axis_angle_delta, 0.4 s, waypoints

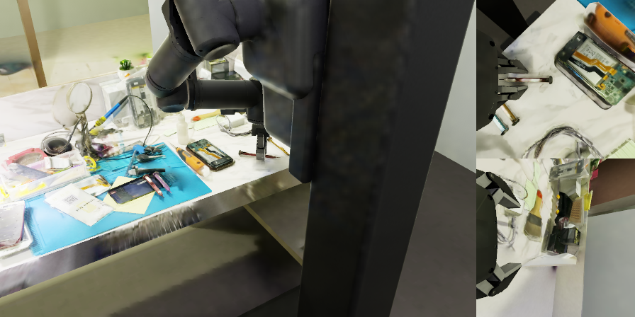R 457 -219 109, 80 13 -59, 17 -99 0, 107. L 240 -75 12, 0 1 -100, 75 -67 0, 27. Camera -776 635 807, 71 -44 -55, -52 -85 0

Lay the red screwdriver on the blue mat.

right position: -0.4 0.0 -0.2; rotation: -0.11 0.90 0.41 3.3; gripper: 9.8
left position: 0.0 0.1 -0.1; rotation: -0.42 0.33 0.85 0.1; gripper: 2.0
